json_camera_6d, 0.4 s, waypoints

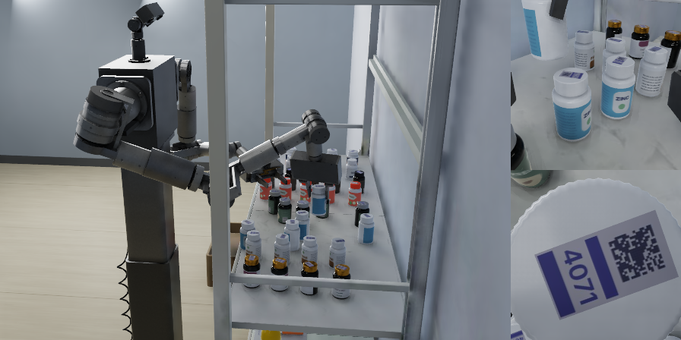R 204 80 1819, 14 76 63, 93 12 -34, 50. L 69 45 1947, 46 43 -78, -88 16 -44, 67. Camera 867, 0 -94 -34
{"right": {"position": [0.204, 0.080, 1.819], "rotation": [0.336, -0.637, 0.693, 0.931, 0.117, -0.345], "gripper": 0.050}, "left": {"position": [0.069, 0.045, 1.947], "rotation": [0.065, -0.891, -0.450, -0.883, 0.159, -0.442], "gripper": 0.067}}

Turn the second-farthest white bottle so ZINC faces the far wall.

{"right": {"position": [0.248, 0.122, 1.842], "rotation": [0.334, -0.639, 0.693, 0.933, 0.117, -0.341], "gripper": 0.035}, "left": {"position": [0.069, 0.045, 1.947], "rotation": [0.065, -0.891, -0.450, -0.883, 0.159, -0.442], "gripper": 0.068}}
